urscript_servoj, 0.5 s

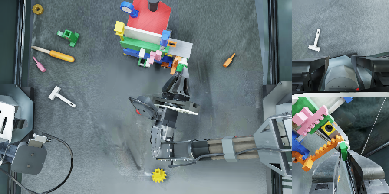R joints 13 37 7 -70 110 84, 114 -92 160, 97 -25 0, -15 -58 80, 9. L joints -17 -32 34 1 88 -1, -44 294 220, 0 -1 -100, -96 28 0, 37. Camera 2 -2 719, 8 1 -100, -1 -100 -1
servoj([0.2337, 0.6397, 0.1264, -1.2270, 1.9114, 1.4637]) # right
rq_move(217) # right
servoj([-0.3000, -0.5626, 0.5927, 0.0145, 1.5325, -0.0207]) # left
rq_move(98) # left

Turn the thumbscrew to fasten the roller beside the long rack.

servoj([0.2315, 0.6371, 0.1275, -1.2260, 1.9068, 1.4854]) # right
rq_move(137) # right
rq_move(97) # left
